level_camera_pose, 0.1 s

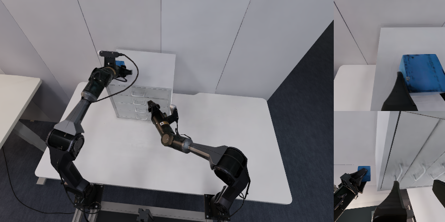R -55 731 508, -40 22 89, 19 97 -16, 59. L -222 632 669, 5 56 82, 100 0 -7, 49. Camera 1034, 2 83 56, 100 -2 0
R486683377460522589519597484059 L445658417505556582600500493049

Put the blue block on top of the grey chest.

R481682379462522590511597480058 L444664420505559581600499495006
